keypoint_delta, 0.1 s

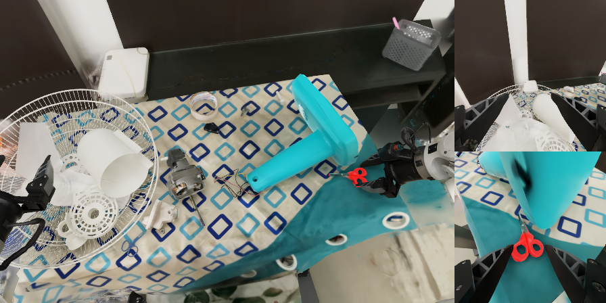R 354 763 350, -52 83 20, 35 0 93, 60. L -370 523 267, 2 27 96, 100 0 -2, 82. Camera 778, 0 87 49, 100 0 0

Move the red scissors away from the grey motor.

R499501501497500489504500511
